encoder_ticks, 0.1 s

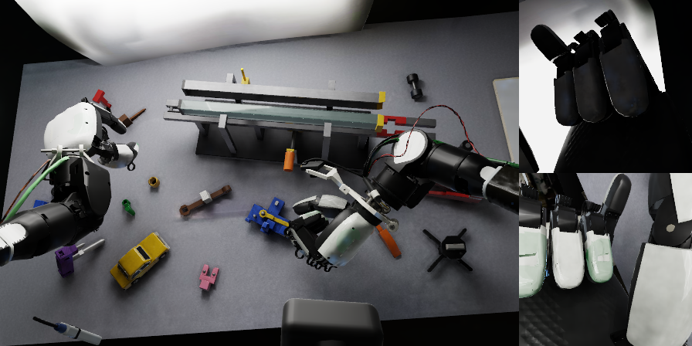R joints -33 -79 78 -108 79 -76, 283 52 73, 10 33 -94, 95 -31 0, 24, tips 48 98 68, 50 50 73, 23 76 8, 36 74 -7, 49 74 -22. L joints 60 -34 47 -73 -52 65, 408 360 133, 53 -56 -63, 77 62 10, 23, tips 27 -103 63, 26 -55 66, 13 -81 3, 28 -79 -10, 44 -78 -23. Camera 142 22 852, 28 12 -95, 7 -99 -11
1669,1147,2940,814,2950,1186,24,48,98,68,50,50,73,23,76,8,36,74,-7,49,74,-22,2729,1658,2583,1214,1453,2788,23,27,-103,63,26,-55,66,13,-81,3,28,-79,-10,44,-78,-23

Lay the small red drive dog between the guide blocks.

1669,1147,2940,814,2950,1186,30,48,97,68,50,50,73,23,76,8,36,74,-7,49,74,-22,2660,1620,2655,1094,1492,2904,29,27,-103,63,26,-55,65,13,-81,3,28,-79,-10,44,-78,-23
